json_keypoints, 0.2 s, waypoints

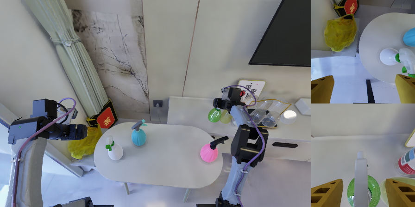R 583 -446 154, 74 -8 -67, -12 -99 -1, 51. L 272 355 311, 47 1 -88, 2 -100 -1, 76. Camera -65 -14 867, 67 0 -74, -1 -100 -1
{"right": {"points": [493.8, -437.0, 233.9, 587.0, -411.5, 154.4, 578.6, -481.5, 153.4]}, "left": {"points": [215.6, 353.3, 416.7, 273.2, 306.8, 310.7, 271.4, 403.0, 311.2]}}

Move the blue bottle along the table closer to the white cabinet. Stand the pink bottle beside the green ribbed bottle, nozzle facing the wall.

{"right": {"points": [476.1, -431.2, 265.6, 569.6, -407.2, 186.0, 560.3, -477.4, 185.3]}, "left": {"points": [224.5, 330.4, 407.3, 279.7, 283.8, 303.9, 288.6, 361.3, 303.1]}}
